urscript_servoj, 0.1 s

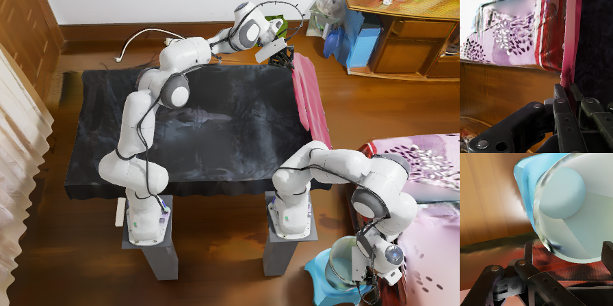R joints -139 38 8 -142 19 177 -53, -263 -621 -104, 11 -3 -99, 98 -16 11, 70. L joints -19 36 -34 -73 -22 122 -34, 486 -327 372, -22 -64 -73, -4 76 -65, 9. Camera -720 10 1599, 54 -4 -84, -5 -100 1
servoj([-2.4233, 0.6653, 0.1458, -2.4817, 0.3275, 3.0846, -0.9181]) # right
rq_move(54) # right
servoj([-0.3305, 0.6302, -0.5974, -1.2750, -0.3762, 2.1350, -0.5977]) # left
rq_move(229) # left

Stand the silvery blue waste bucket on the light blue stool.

servoj([-2.3758, 0.4677, 0.1120, -2.5629, 0.3244, 2.9658, -0.8751]) # right
rq_move(53) # right
servoj([-0.2860, 0.5646, -0.6210, -1.2182, -0.4392, 2.0236, -0.6404]) # left
rq_move(255) # left
